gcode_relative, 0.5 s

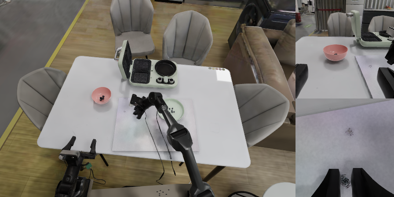R 453 72 58, 2 53 -85, 99 -10 -4, 12. L 183 288 193, 100 -3 -7, -3 -100 -2, 84. Camera -99 -29 1029, 56 3 -83, 9 -100 3

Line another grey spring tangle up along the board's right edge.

T1 G91 G1 X-37.2 Y-127.2 Z0.6 A-5.4 B3.6 C-31.5 S7.5
T2 G91 G1 X0.0 Y0.0 Z0.0 A0.0 B0.0 C0.0 S84.2
